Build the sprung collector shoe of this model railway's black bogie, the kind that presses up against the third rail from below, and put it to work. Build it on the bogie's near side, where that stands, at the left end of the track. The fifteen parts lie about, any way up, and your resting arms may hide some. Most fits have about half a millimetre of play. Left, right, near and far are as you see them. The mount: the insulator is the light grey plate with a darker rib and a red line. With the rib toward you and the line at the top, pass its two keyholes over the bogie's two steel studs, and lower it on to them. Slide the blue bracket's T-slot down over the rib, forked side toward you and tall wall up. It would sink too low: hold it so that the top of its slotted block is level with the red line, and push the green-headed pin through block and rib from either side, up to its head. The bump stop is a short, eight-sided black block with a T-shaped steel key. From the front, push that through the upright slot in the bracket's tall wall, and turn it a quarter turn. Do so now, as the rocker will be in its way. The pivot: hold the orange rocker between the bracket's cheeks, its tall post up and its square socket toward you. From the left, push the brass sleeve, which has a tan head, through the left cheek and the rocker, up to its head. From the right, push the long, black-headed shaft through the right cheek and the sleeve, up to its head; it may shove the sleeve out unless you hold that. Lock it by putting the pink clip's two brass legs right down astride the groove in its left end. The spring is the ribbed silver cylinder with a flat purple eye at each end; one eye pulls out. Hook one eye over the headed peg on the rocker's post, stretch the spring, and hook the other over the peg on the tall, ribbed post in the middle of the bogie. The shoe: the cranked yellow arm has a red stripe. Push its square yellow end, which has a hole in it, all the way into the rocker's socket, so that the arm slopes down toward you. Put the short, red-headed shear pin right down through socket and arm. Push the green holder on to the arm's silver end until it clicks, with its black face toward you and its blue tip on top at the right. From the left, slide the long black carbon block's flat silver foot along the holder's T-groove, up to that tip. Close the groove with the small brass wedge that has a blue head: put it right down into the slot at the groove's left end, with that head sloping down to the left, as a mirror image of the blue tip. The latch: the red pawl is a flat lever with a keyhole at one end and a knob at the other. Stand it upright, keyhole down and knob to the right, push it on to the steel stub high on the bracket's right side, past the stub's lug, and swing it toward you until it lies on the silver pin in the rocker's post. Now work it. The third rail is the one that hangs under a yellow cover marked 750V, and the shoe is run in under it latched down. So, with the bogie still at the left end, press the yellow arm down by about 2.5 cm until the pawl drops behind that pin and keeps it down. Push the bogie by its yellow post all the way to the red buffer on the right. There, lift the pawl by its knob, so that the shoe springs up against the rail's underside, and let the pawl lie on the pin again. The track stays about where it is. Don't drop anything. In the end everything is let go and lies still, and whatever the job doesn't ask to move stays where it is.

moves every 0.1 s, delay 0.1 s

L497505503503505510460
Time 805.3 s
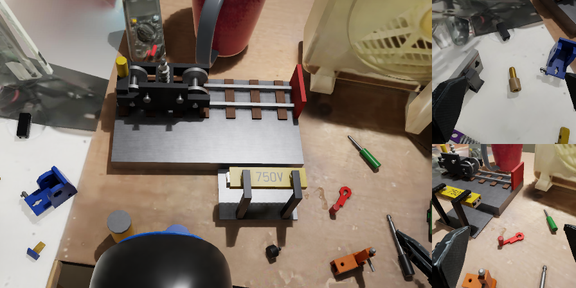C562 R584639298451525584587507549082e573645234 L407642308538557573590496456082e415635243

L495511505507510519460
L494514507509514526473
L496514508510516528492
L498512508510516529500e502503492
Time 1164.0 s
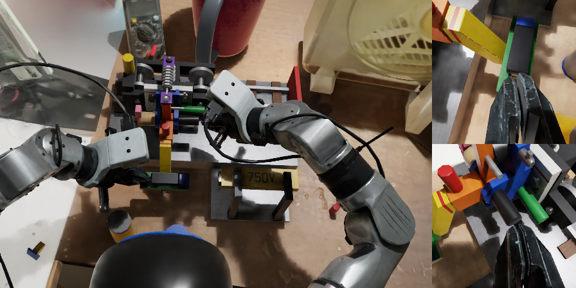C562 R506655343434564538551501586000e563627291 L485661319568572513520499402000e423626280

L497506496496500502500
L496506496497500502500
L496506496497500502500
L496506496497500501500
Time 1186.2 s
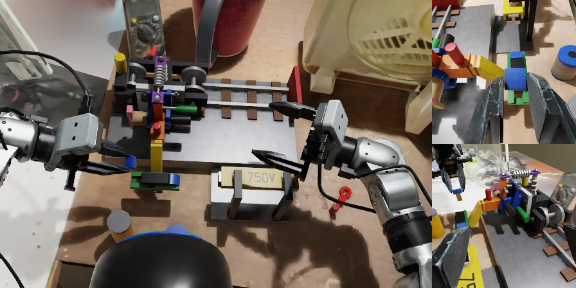C562 R528639333407511536536500593081e576632270 L479649320589545501498507400017e423642277

L500503496496501500490
L501502496
L500502497
L500502497
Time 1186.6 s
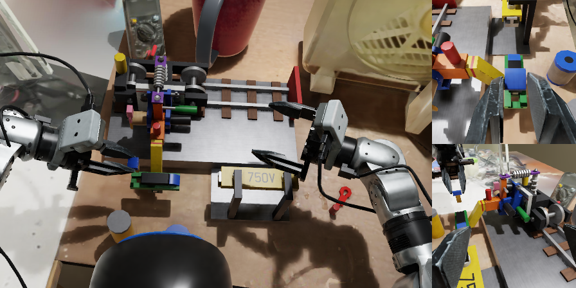C562 R528639333407511536536500593081e576632270 L480650320590544499498502400017e423642278

L500502497
L501501497
L501501497
L500501497
L500501497
L500500497
L500500497
L500500498
L500501498
L500501498
L500501498
L500501498
L500501498
L501504498
L501508498499500502490
L501511498
L501512498
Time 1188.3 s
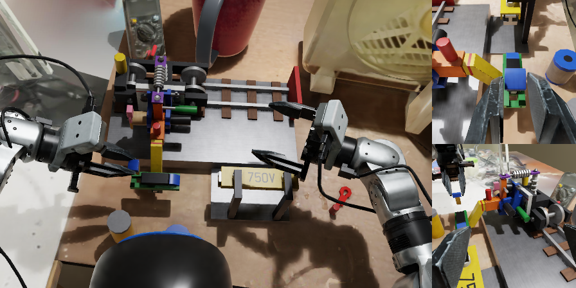C562 R528639333407511536536500593081e576632270 L480651319590544498498501400017e423643278

L501510498
L501508498
L501507498e497497497
L501507498e497496497
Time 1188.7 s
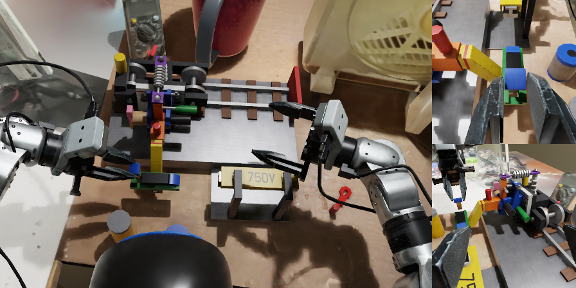C562 R528639333407511536536500593081e576632270 L480654319589545499498501400017e423644277

L501504498
L501501498
hold
hold
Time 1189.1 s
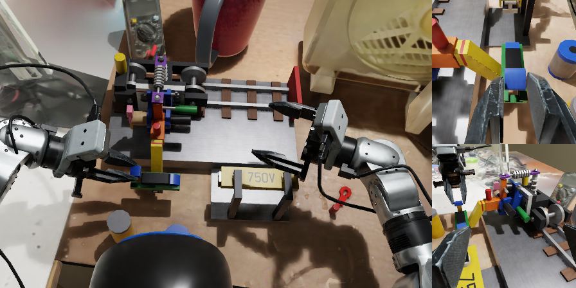C562 R528639333407511536536500593081e576632270 L480656319589545498498501400017e423643277

hold
hold
hold
hold
hold
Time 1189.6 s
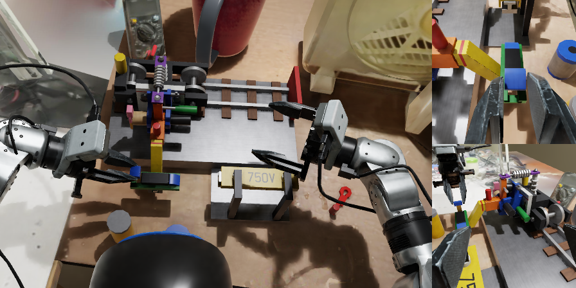C562 R528639333407511536536500593081e576632270 L480655319589545498498501400017e423643277

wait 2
L499501501501500501490
L498502501501499502490
L498502501
L498502501
L499501501
hold
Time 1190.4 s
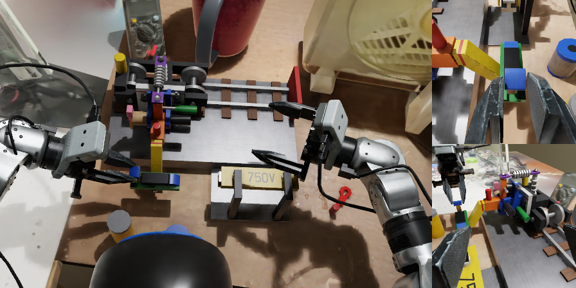C562 R528639333407511536536500593081e576632270 L480656319588547498498501400017e422642277

hold
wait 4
L499501501
hold
hold
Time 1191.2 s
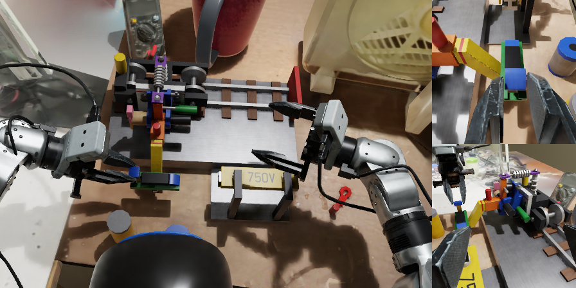C562 R528639333407511536536500593081e576632270 L480656319588547499498501400017e422642277

hold
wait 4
L501502500
L501504500
L501505500
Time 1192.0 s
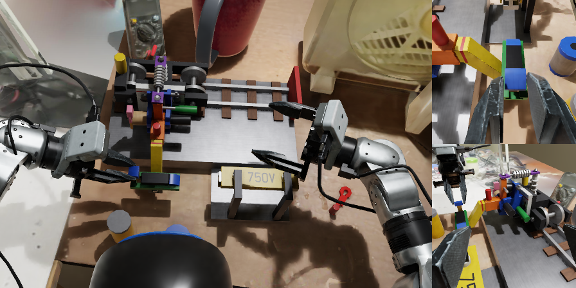C562 R528639333407511536536500593081e576632270 L480656319588547499498501400017e423643277

L501506500
L501506500
L501506500
L501504500
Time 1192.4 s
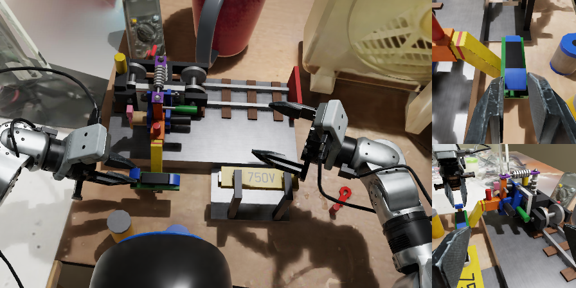C562 R528639333407511536536500593081e576632270 L480658319588547499498501400017e423643276

L500502500
hold
hold
L500503500
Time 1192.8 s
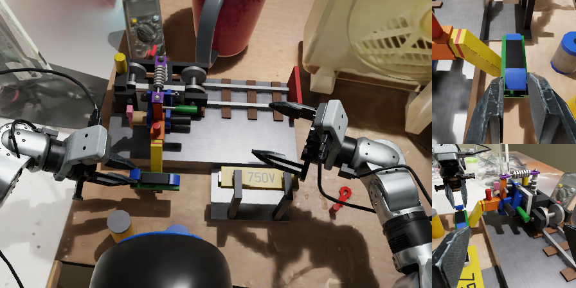C562 R528639333407511536536500593081e576632270 L480659319588547499498502400018e423644276

L500505500
L501506500
L501505500
L500505500
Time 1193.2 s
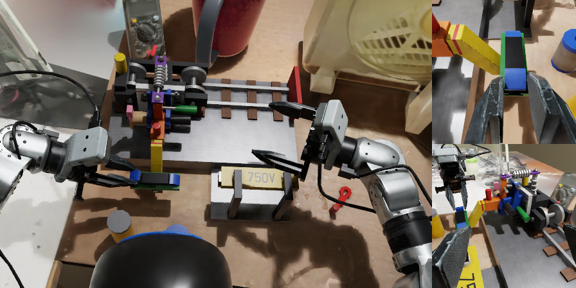C562 R528639333407511536536500593081e576632270 L480660319588547499498501400018e423644276

L500505500499500501490
L500504500
L501502500
hold
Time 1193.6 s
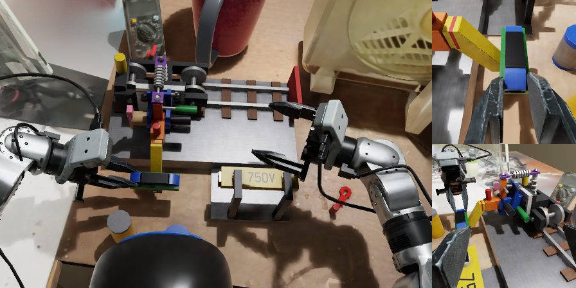C562 R528639333407511536536500593081e576632270 L480661319588548499498501400018e423645276

hold
hold
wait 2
L500500500500500500514
L500500500501500500511
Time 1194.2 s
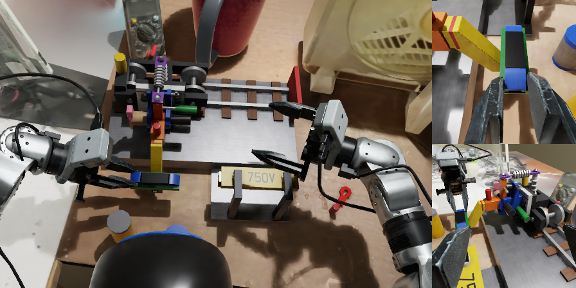C562 R528639333407511536536500593081e576632270 L480661319588548498498500400018e423645276

L500500500501500500508
hold
hold
hold
hold
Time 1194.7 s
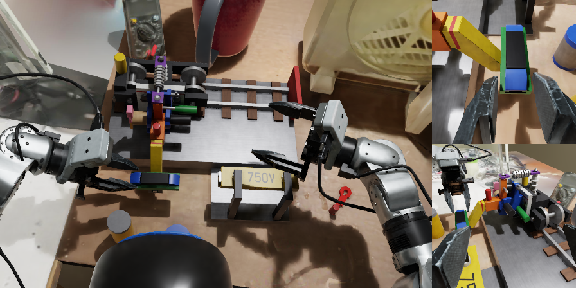C562 R528639333407511536536500593081e576632270 L480662319588548499498501400027e423645276

hold
hold
hold
R507499505509501494460 L493496500
R515498509519503487460 L487493500
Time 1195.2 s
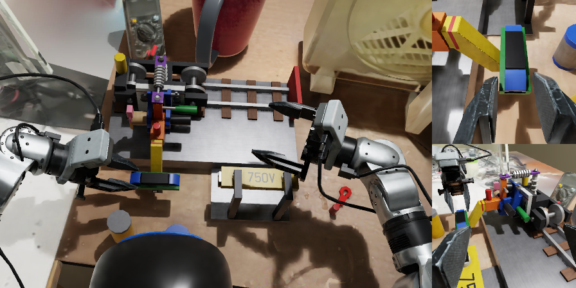C562 R528639333407511536536499593074e576632270 L480661319588548499498501400027e423645276

R520498511525503481470 L478486501499499500540
R521497510527502479489 L473481503499499499540
R520499508526500477500 L483467518500489495540
R519499507526499476500 L495455532500480492522
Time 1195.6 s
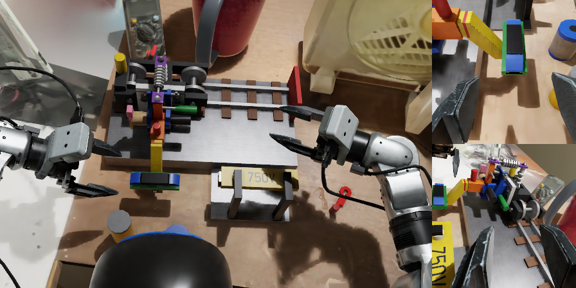C562 R534639336412520542534467588038e576632270 L473657320587549501500501400066e421641275

R517503505524498475500 L502449540499474491509
R516505504523498475500 L502450541498472491500
R514507503523497474500 L501461533498477492500
R514508502523497474500 L501472526497482493500
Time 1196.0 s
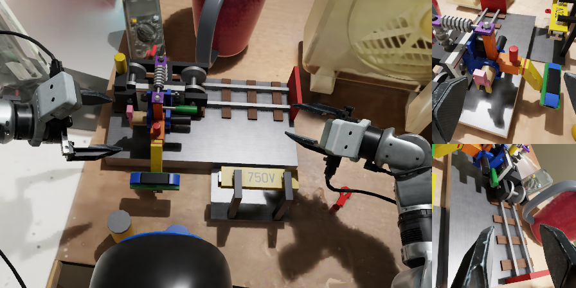C562 R540641338418533547518436575038e576631270 L473639333587540527529503404081e423636279

R514510502523496474500 L500486515497490496500
R514512501522496474500 L500494506498495498500
R515515501522497474500 L499499501
R515516500522498475500
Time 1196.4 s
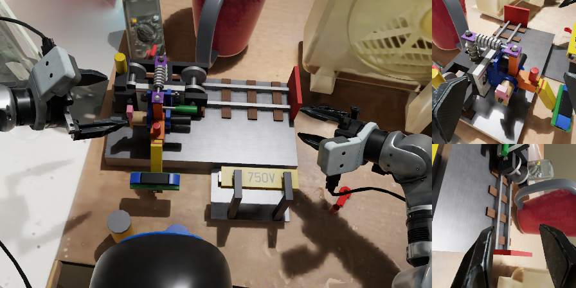C562 R546644338428543555492417555038e576631270 L473634339585537538540500409081e424634281

R517516497522498474500
R519515495522498474500
R519514490521496473500
R521512487520496473500
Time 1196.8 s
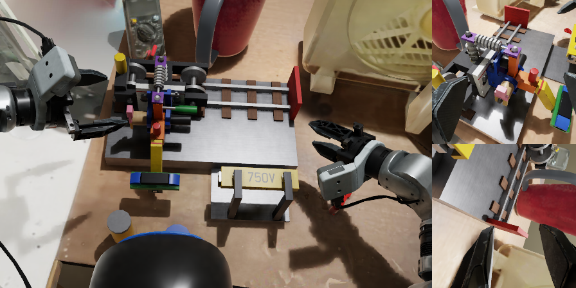C562 R553651337442549565464413534038e578629265 L473634338585537538541500409081e424634281

R520510482517493471500
R520507479516491470500
R517504477511489469500
R516506474507488468500
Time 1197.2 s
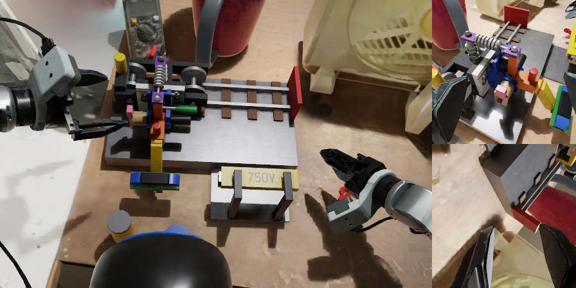C562 R560658328454557569434427517038e579628255 L473634338585537538541499409081e424634281

R513507473502487468500
R513509473498487469500
R512509474495487469500
R511510475493487470500
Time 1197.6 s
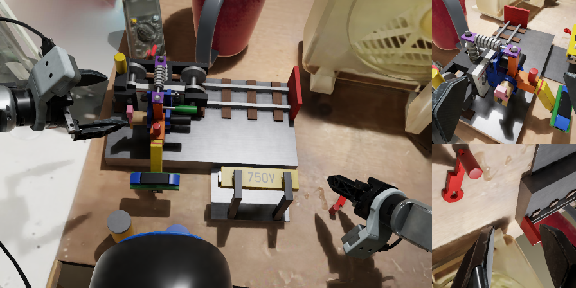C562 R565661319467571563411456503038e579629250 L473634338585537538541499409081e424634281

R510510477493487470500
R509509480493486470500
R507508484494488475500
R506507487495490479500
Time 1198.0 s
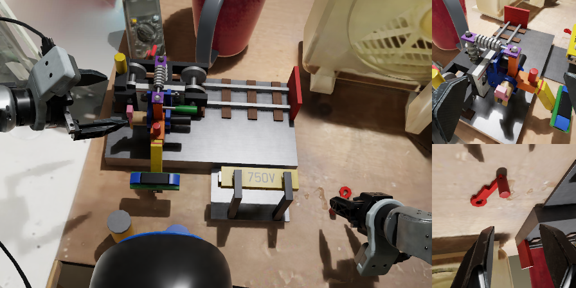C562 R566663312483583553402487489038e579626249 L473634338585537538541500409081e424634281

R505505492496494488500e499490498
R504503495498498493500e499491498
R503501499
R501499502
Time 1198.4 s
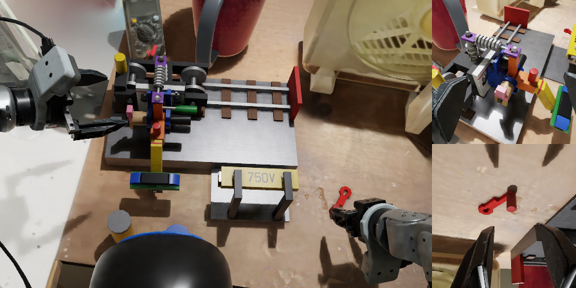C562 R567664309492587548402501481038e579624249 L473634338585537538541500409081e424634281

R502502500
R502503499
R502503499
R502503498
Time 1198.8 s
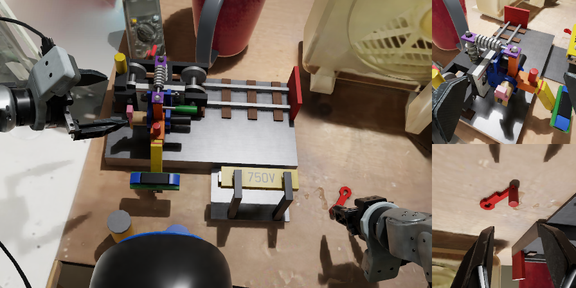C562 R567664310492587549402502481038e579623249 L473634338585537538541500409081e424634281

R502503498
R502503498
R502503498
R502503498
R502503498
R502509499
R502516501498500501500
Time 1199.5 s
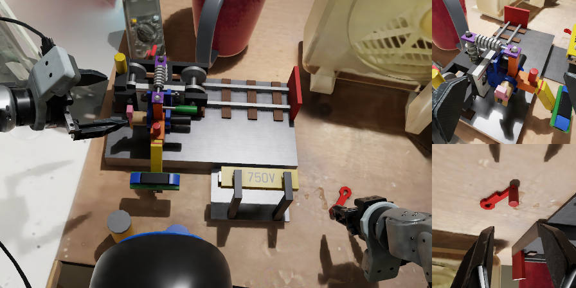C562 R567664310493587550402502481038e579624249 L473634338585537538541500409081e424634281

R502521502
R504522502
R502520504
R502519506
